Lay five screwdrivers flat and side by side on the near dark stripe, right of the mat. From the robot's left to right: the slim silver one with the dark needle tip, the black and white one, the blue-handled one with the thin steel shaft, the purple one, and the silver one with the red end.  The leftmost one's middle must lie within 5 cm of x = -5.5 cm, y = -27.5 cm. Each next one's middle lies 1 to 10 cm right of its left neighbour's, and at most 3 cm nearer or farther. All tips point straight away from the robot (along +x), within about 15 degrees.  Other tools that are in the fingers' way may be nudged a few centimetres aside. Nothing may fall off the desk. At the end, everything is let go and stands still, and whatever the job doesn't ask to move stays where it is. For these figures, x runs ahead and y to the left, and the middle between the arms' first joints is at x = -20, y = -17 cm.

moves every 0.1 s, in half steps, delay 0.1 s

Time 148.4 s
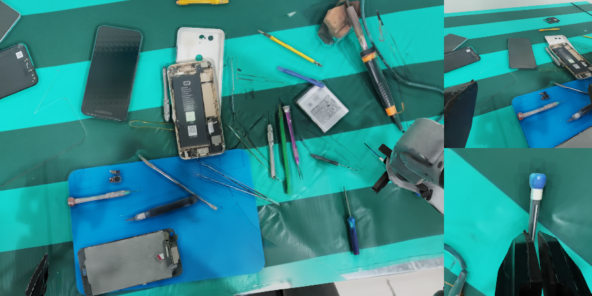C581 R570717273519598500434512425005e578641251 L437674247528524593596493473080e460683184

R498504495
R500502496
R501492496
R501480496
R499464497
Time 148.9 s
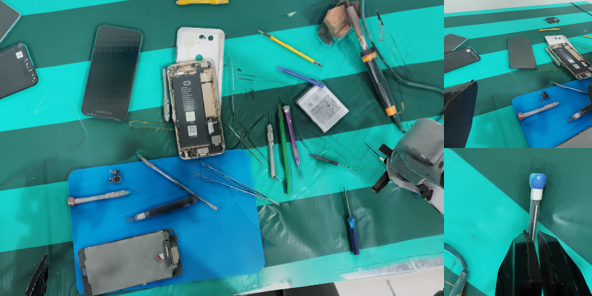C581 R570717273518598500434512426005e579640251 L437674247528524593596493473080e460683184

R498450499
R491448496501504503496
R484450491500506504496
R473462483503514510496
R464472477506518513496
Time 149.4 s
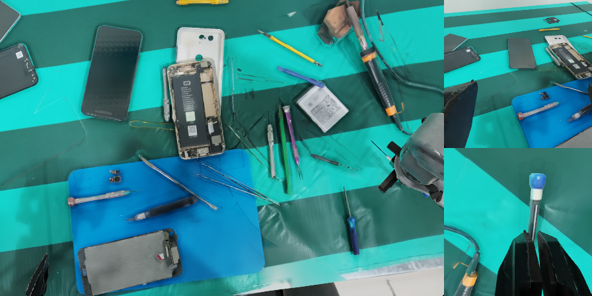C581 R569708272518598500431512428005e580635249 L437674247528524593596493473080e460683184

R451484467508528518496
R442492462510532519496
R429498452506542517496
R419504444502550516496
R415512433489558511496
